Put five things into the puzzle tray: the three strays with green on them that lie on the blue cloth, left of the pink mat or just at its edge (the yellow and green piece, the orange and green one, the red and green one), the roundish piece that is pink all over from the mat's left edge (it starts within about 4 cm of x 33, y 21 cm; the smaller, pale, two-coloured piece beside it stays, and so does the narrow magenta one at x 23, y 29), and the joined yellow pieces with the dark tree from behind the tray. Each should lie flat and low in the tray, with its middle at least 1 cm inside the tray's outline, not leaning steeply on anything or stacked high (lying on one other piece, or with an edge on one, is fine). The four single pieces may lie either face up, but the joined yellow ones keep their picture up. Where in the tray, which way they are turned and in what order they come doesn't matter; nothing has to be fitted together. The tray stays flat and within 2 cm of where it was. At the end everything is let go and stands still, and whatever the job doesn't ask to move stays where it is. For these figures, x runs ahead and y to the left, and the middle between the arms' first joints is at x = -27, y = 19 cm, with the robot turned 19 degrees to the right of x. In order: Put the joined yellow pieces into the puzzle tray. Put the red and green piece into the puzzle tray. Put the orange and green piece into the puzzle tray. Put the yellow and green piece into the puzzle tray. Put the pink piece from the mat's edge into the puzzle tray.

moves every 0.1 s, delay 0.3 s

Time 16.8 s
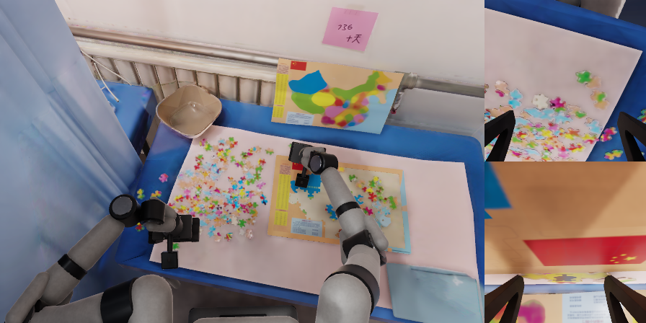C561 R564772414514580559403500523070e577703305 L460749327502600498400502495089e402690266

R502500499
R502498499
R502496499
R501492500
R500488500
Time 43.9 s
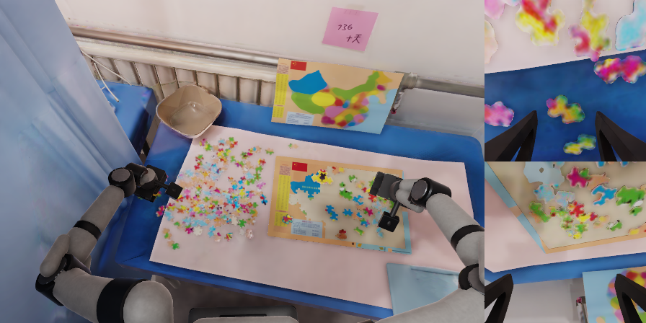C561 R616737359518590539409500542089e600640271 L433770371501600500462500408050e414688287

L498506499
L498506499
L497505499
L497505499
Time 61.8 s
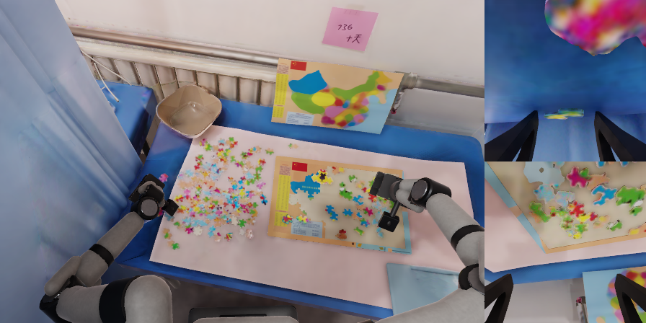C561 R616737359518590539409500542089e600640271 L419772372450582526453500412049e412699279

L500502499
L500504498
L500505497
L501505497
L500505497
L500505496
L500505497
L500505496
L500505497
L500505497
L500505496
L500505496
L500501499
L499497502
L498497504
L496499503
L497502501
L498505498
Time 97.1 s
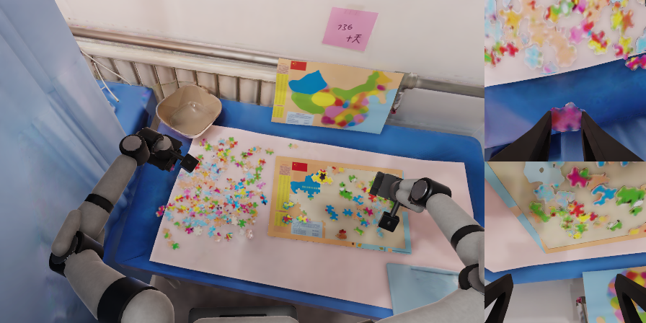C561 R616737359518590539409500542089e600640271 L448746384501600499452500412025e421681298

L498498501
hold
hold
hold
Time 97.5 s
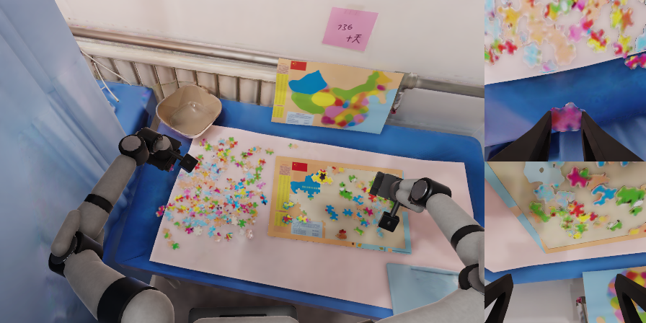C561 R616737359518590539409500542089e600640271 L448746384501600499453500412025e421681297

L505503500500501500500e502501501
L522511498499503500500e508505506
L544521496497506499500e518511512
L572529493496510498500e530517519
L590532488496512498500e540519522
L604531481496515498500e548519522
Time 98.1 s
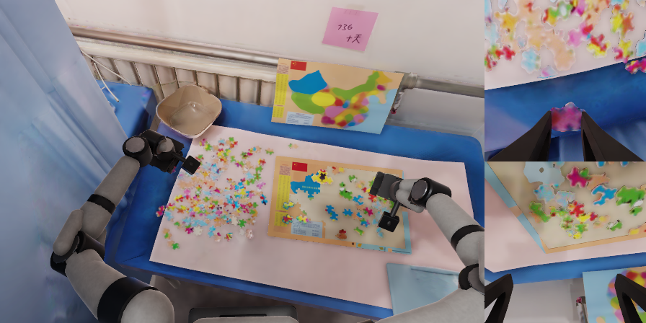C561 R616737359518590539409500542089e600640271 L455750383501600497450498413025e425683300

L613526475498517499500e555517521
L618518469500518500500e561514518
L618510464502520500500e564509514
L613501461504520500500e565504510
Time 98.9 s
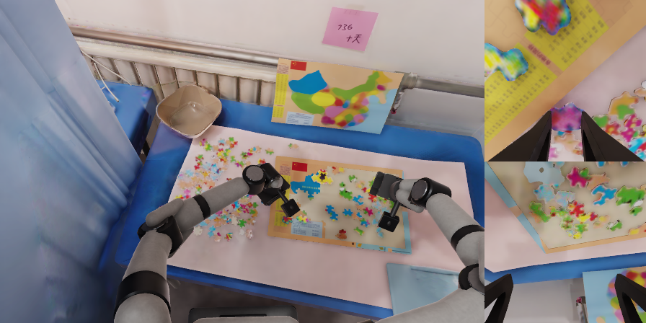C561 R616737359518590539409500542089e600640271 L532769362496600494419493442025e462693312

L547485478507509499500e531493495
L528490486505505499500e519495497
L511495497e508497499
L501499502
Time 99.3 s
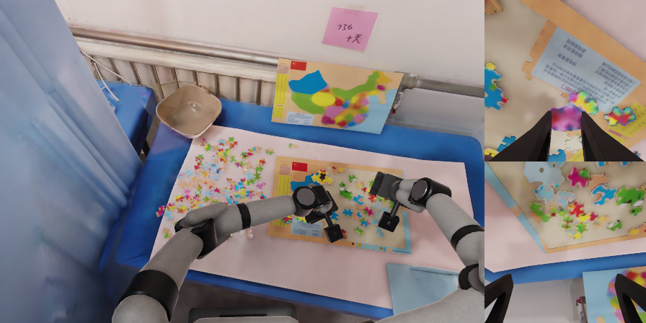C561 R616737359518590539409500542089e600640271 L562764349496600505408499460025e480691312

L500499503
L501499502
L500499502
L500499502
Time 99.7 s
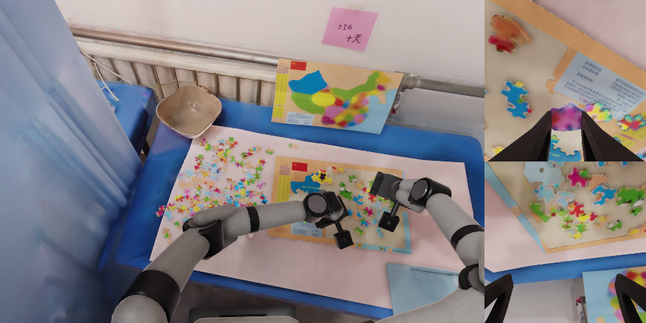C561 R616737359518590539409500542089e600640271 L567762346497600508407500463025e484690312

hold
hold
hold
L500506500
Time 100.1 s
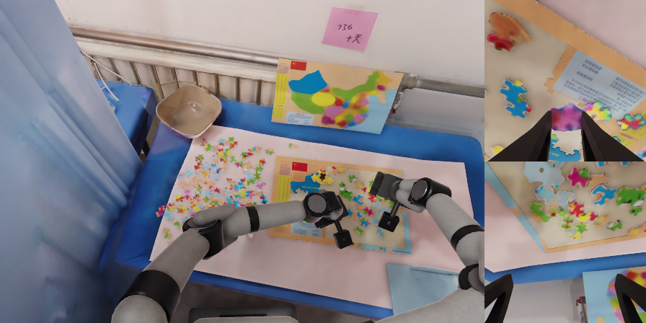C561 R616737359518590539409500542089e600640271 L567762347497600509407500463025e484691312

L500512500
L500510498
L501511495
L503513496e507499498
L502514496e507499498
L501511496
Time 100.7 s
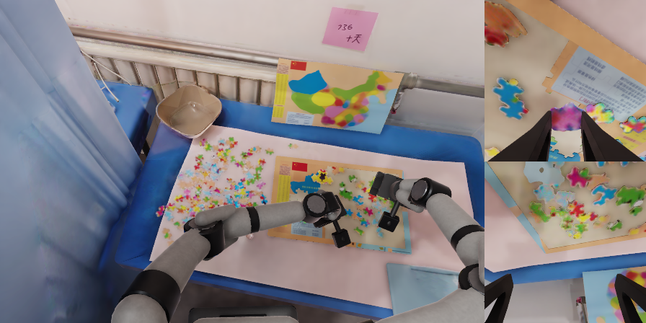C561 R616737359518590539409500542089e600640271 L566765348497599510408501461025e485691311

L503506497
L503505496
L502503496498501500514
L502502496499501500514
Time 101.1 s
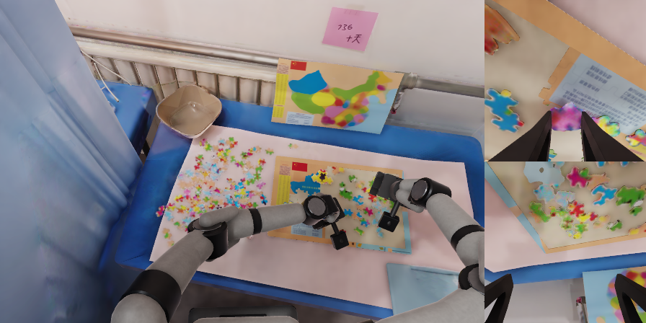C561 R616737359518590539409500542089e600640271 L566770348496599510408500462025e487691311

L502501496499501500509
L502501496
L501501496
L500501497
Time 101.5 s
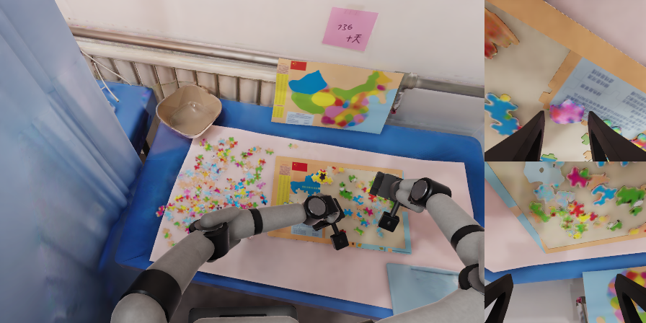C561 R616737359518590539409500542089e600640271 L566771348496599510408500462038e487691310

L500490498499500500505
L500481499500500500505
L495468499500500500524
L488461501500499501522
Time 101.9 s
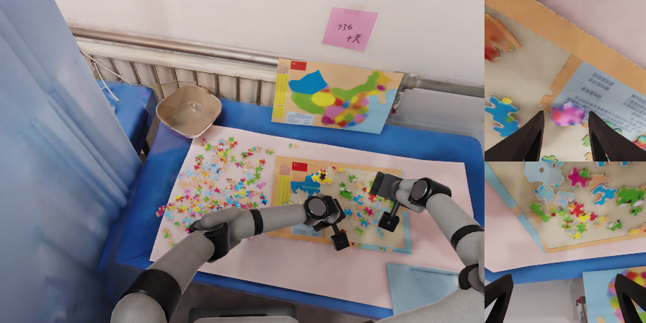C561 R616737359518590539409500542089e600640271 L567770347497600509407500462039e487691311

L478461500501498501535
L472464497501498501525e469470510
L470472496500499501514e471468508
L471476500
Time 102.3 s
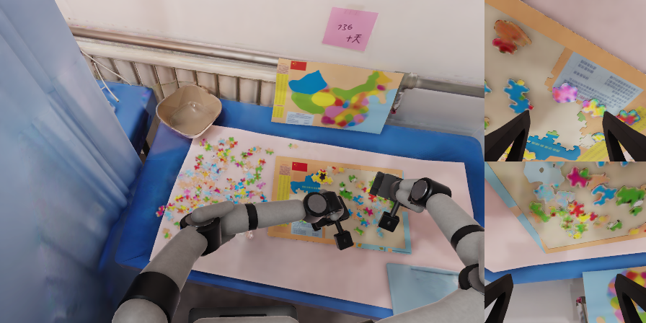C561 R616737359518590539409500542089e600640271 L565755344498600509407501464075e480685313

L483487501
L492496502
L497499502
L498499501
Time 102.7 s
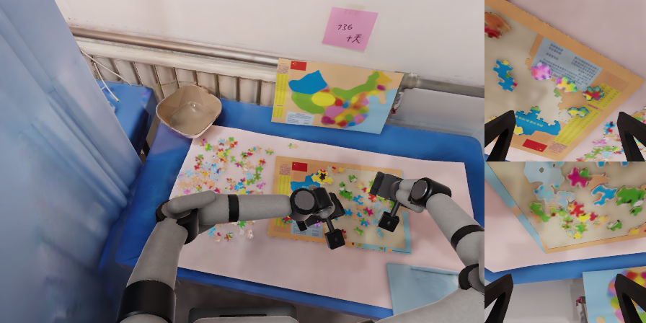C561 R616737359518590539409500542089e600640271 L556746342498600509407501465088e471677315

L498499501
L498499502
L498499501
hold
hold
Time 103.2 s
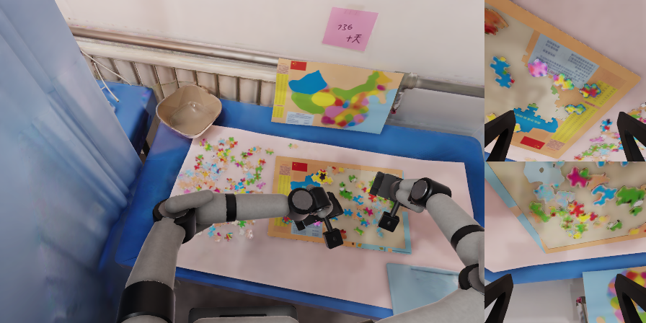C561 R616737359518590539409500542089e600640271 L556746342498600509407501464088e470677315

hold
hold
hold
hold
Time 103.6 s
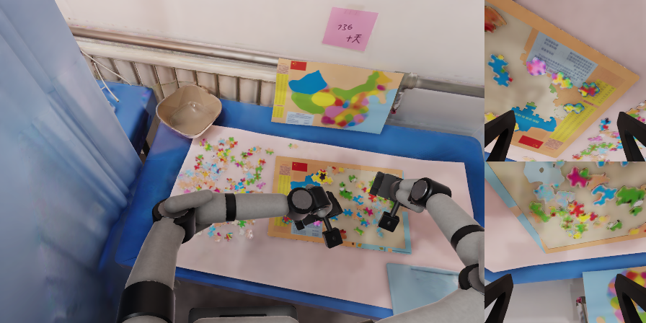C561 R616737359518590539409500542089e600640271 L556746343497600509407501463088e470676315

hold
hold
hold
hold
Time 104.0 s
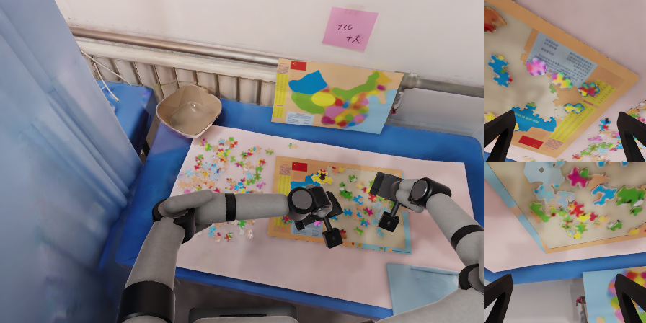C561 R616737359518590539409500542089e600640271 L556746343497600509407501463088e470676315

hold
hold
hold
hold
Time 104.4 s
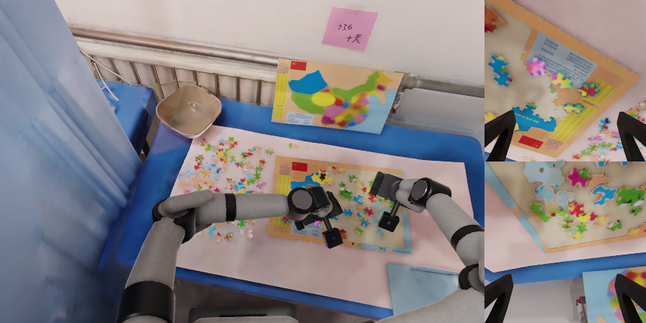C561 R616737359518590539409500542089e600640271 L556746343497600509407501463088e470676315

done
